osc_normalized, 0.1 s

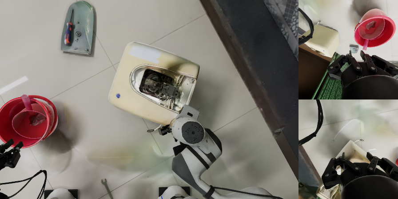R 422 -257 274, -1 1 -100, -32 95 1, 87. L 366 361 400, 54 -35 -76, 20 94 -29, 40. Camera 500 -78 1336, 3 -7 -100, 0 -100 7

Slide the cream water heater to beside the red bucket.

[0.008, 0.052, 0.020, 0.037, -0.012, -0.003, -0.96, 0.000, 0.000, 0.000, 0.000, 0.000, 0.000, 0.09]
